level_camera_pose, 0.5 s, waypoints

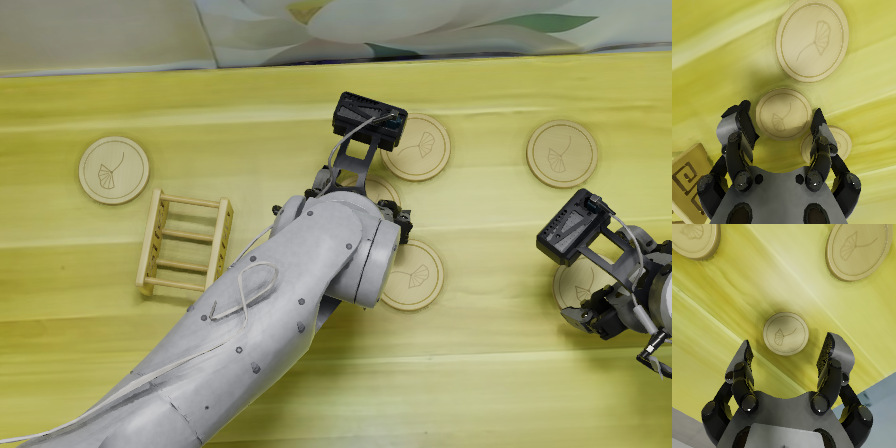R 268 1120 199, -29 92 27, 68 0 73, 93. L 32 1151 286, 13 91 39, 95 -1 -30, 76. Camera 1163, 0 97 23, 100 0 0
R567780300471592527568500573093 L508788322513591539595499470076

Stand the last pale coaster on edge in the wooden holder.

R567784300470591528568499574095 L507785321513591539595499470058
